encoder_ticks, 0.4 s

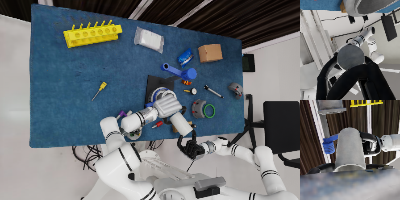R joints 30 -111 6 -51 -154 91 -102, 256 -17 202, 89 45 10, -45 88 11, 55, tips -13 90 128, -29 134 148, -26 72 85, -38 80 64, -56 81 57. L joints -61 -87 13 -69 102 75 -49, 322 23 178, -67 -68 -31, 59 -74 33, 55, tips 27 89 120, 48 140 139, 41 79 83, 54 82 67, 68 86 54. Camera 345 507 967, 6 -42 -91, -1 -91 42
2395,789,2115,1467,298,3087,891,55,-13,90,128,-29,134,148,-26,72,85,-38,80,64,-56,81,57,1355,1063,2201,1261,3210,2904,1495,55,27,89,120,48,140,139,41,79,83,54,82,67,68,86,54

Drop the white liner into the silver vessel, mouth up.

2395,789,2115,1467,297,3084,891,8,-13,90,128,-29,134,148,-26,72,85,-38,80,64,-56,81,57,1352,1069,2201,1252,3207,2900,1503,68,28,88,122,48,141,139,41,79,83,54,82,67,68,86,54
